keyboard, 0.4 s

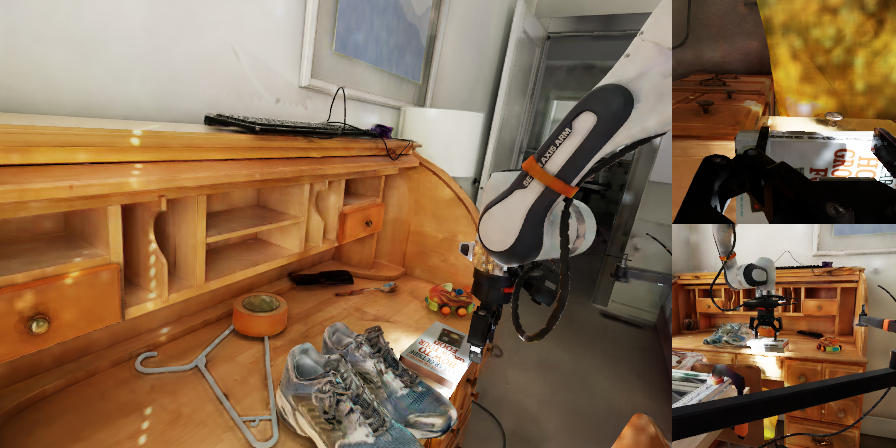R 317 391 645, 4 100 -3, -56 0 -83, 83. Camera 456, 3 26 97, 99 -10 0

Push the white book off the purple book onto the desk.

> d2 f21 s1
